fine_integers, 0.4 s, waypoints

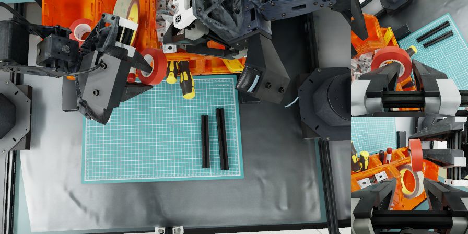R 31 -44 397, -1 69 -72, 1 72 69, 41. L -8 17 352, 0 -70 -71, -86 36 -35, 17. Camera -158 -29 810, 18 0 -98, -4 -100 -1
3147,-4358,39681,-133,-29055,-11711,4142,-756,1676,35164,13002,-22586,9225,1654

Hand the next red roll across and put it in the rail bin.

2710,-527,37466,9,-28993,-11760,4238,-392,1590,35258,13074,-22504,9312,0
